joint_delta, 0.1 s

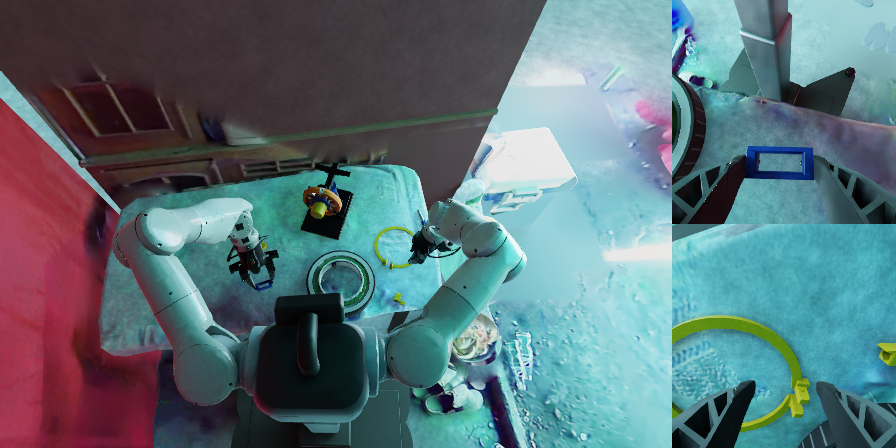R joints 17 -43 -68 -74 -116 -5 -46, 419 -325 70, -2 27 -96, -95 31 10, 50. L joints -30 -64 67 -95 -27 -43 -47, 313 164 147, -43 -14 -89, -30 95 -1, 47. Camera -169 -33 1320, 50 -3 -86, -5 -100 0

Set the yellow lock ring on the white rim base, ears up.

R519512507456556407545501 L500500500500500500500486
